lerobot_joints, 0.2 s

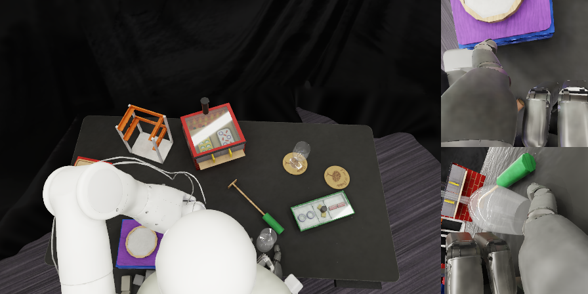R joints -34 -30 70 107 81 -6 -28, 283 -149 37, 98 -19 -5, -20 -95 -24, 79, tips -59 -53 202, -58 -144 199, -28 -76 99, -8 -78 92, 10 -84 81. L joints 122 -9 -60 115 -87 21 -12, 312 141 91, 0 65 -76, 53 -64 -55, 95, tips -58 47 200, -61 161 198, -19 77 101, 2 79 94, 20 86 84. Camera 63 -15 1165, 46 2 -89, 4 -100 -1
{"right_j1.pos": -34.1, "right_j2.pos": -30.0, "right_j3.pos": 69.9, "right_j4.pos": 107.1, "right_j5.pos": 81.2, "right_j6.pos": -6.0, "right_j7.pos": -28.4, "right_grip.pos": 83, "right_thumb_x.pos": -58.9, "right_thumb_y.pos": -52.7, "right_thumb_z.pos": 202.2, "right_index_x.pos": -58.0, "right_index_y.pos": -144.5, "right_index_z.pos": 199.3, "right_middle_x.pos": -27.8, "right_middle_y.pos": -76.1, "right_middle_z.pos": 99.2, "right_ring_x.pos": -7.8, "right_ring_y.pos": -78.0, "right_ring_z.pos": 92.5, "right_little_x.pos": 10.1, "right_little_y.pos": -84.4, "right_little_z.pos": 81.4, "left_j1.pos": 122.0, "left_j2.pos": -9.4, "left_j3.pos": -59.5, "left_j4.pos": 114.7, "left_j5.pos": -87.4, "left_j6.pos": 20.6, "left_j7.pos": -12.4, "left_grip.pos": 100, "left_thumb_x.pos": -58.2, "left_thumb_y.pos": 47.3, "left_thumb_z.pos": 199.6, "left_index_x.pos": -60.7, "left_index_y.pos": 161.2, "left_index_z.pos": 198.0, "left_middle_x.pos": -18.6, "left_middle_y.pos": 77.3, "left_middle_z.pos": 100.8, "left_ring_x.pos": 1.5, "left_ring_y.pos": 79.3, "left_ring_z.pos": 94.2, "left_little_x.pos": 19.6, "left_little_y.pos": 85.6, "left_little_z.pos": 83.6}

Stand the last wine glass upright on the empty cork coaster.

{"right_j1.pos": -34.1, "right_j2.pos": -30.0, "right_j3.pos": 69.8, "right_j4.pos": 107.0, "right_j5.pos": 81.5, "right_j6.pos": -6.1, "right_j7.pos": -28.8, "right_grip.pos": 43, "right_thumb_x.pos": -54.2, "right_thumb_y.pos": -65.1, "right_thumb_z.pos": 202.1, "right_index_x.pos": -53.0, "right_index_y.pos": -132.5, "right_index_z.pos": 199.8, "right_middle_x.pos": -27.8, "right_middle_y.pos": -76.1, "right_middle_z.pos": 99.1, "right_ring_x.pos": -7.8, "right_ring_y.pos": -78.1, "right_ring_z.pos": 92.5, "right_little_x.pos": 10.1, "right_little_y.pos": -84.4, "right_little_z.pos": 81.4, "left_j1.pos": 122.0, "left_j2.pos": -9.4, "left_j3.pos": -59.5, "left_j4.pos": 114.7, "left_j5.pos": -87.4, "left_j6.pos": 20.6, "left_j7.pos": -12.4, "left_grip.pos": 100, "left_thumb_x.pos": -58.2, "left_thumb_y.pos": 47.3, "left_thumb_z.pos": 199.6, "left_index_x.pos": -60.7, "left_index_y.pos": 161.2, "left_index_z.pos": 198.0, "left_middle_x.pos": -18.6, "left_middle_y.pos": 77.3, "left_middle_z.pos": 100.8, "left_ring_x.pos": 1.5, "left_ring_y.pos": 79.3, "left_ring_z.pos": 94.2, "left_little_x.pos": 19.6, "left_little_y.pos": 85.6, "left_little_z.pos": 83.6}
